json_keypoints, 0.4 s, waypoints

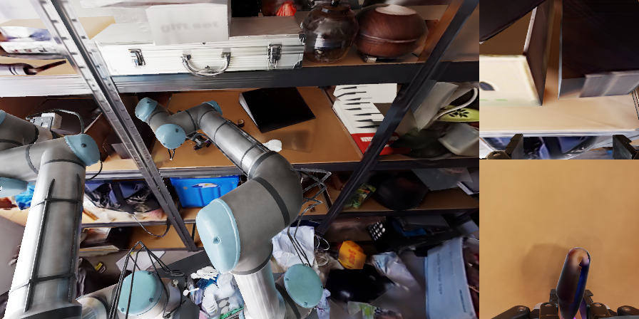R 539 75 18, 33 -48 -81, 82 57 -1, 24. L 380 464 120, 48 -3 -88, -3 -100 2, 88. Camera -129 -66 637, 67 -1 -74, -3 -100 -2
{"right": {"points": [499.7, 132.8, 115.6, 521.3, 62.1, 18.5, 557.7, 87.5, 18.2]}, "left": {"points": [322.4, 467.2, 225.4, 378.2, 410.1, 120.9, 380.9, 517.6, 119.0]}}

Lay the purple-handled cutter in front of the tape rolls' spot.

{"right": {"points": [475.2, 116.8, 142.8, 530.2, 68.9, 47.0, 543.0, 84.2, 48.8]}}
